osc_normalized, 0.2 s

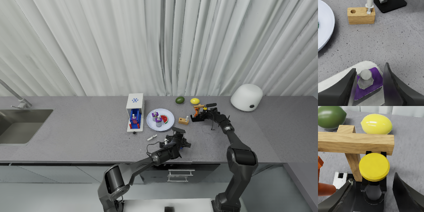R 539 -309 93, 80 14 -59, 17 -98 0, 42. L 320 -92 116, 66 -31 -68, -43 -91 0, 31. Camera -64 31 822, 69 0 -73, -2 -100 -2

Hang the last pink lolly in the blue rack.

[0.026, 0.001, -0.022, 0.000, 0.000, 0.000, 0.15, -0.002, -0.001, 0.000, 0.000, 0.000, 0.000, 0.38]
